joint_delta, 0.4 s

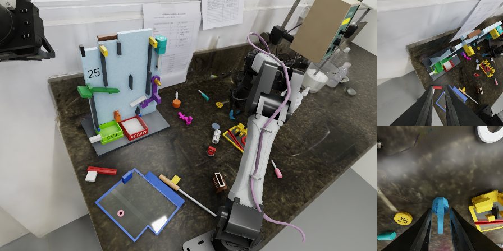R joints -37 146 127 -71 0 63, 392 -524 29, 0 1 -100, -98 17 0, 26. L joints -19 98 113 -68 15 -9, 384 57 341, 46 -43 -78, -32 -90 30, 17. Camera -34 6 597, 54 -41 -74, -41 -89 20

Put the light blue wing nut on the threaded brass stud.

R499489491509504504501 L500500500500500500499
